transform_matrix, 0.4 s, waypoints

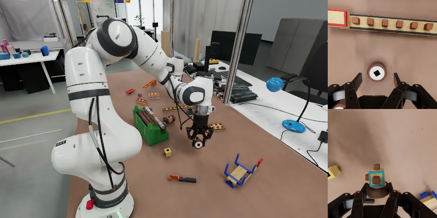R 452 -409 94, -12 -24 -96, 94 -35 -3, 52. L 606 195 39, 0 0 -100, -100 4 0, 76. Camera 53 -936 716, 30 79 -53, 93 -36 0
right matrix: 0.328 0.937 -0.120 0.452 0.907 -0.348 -0.238 -0.409 -0.265 -0.031 -0.964 0.094; gripper: 0.052
left matrix: -0.037 -0.999 0.001 0.606 -0.999 0.037 0.003 0.195 -0.003 -0.001 -1.000 0.039; gripper: 0.076

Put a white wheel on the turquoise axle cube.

right matrix: 0.328 0.937 -0.120 0.452 0.907 -0.348 -0.239 -0.409 -0.266 -0.031 -0.964 0.094; gripper: 0.011
left matrix: -0.038 -0.999 0.000 0.610 -0.999 0.038 -0.002 0.191 0.002 0.000 -1.000 0.021
